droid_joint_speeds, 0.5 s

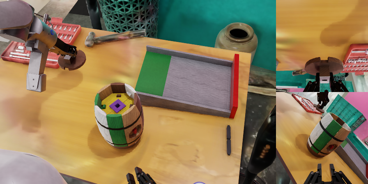R joints 17 59 -104 -117 2 7 -65, 245 -102 105, 87 42 -25, 49 -68 55, 18. L joints -86 34 109 -75 53 -27 -38, 595 177 125, 49 -3 -87, 7 100 0, 20. Camera 12 -202 725, 60 17 -78, 19 -98 -8

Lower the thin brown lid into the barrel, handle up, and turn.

[0.00, 0.00, 0.00, 0.00, 0.00, 0.00, 0.00, 0.76, -0.23, 0.12, -0.21, -0.71, -0.19, -0.20, -0.34, 1.00]
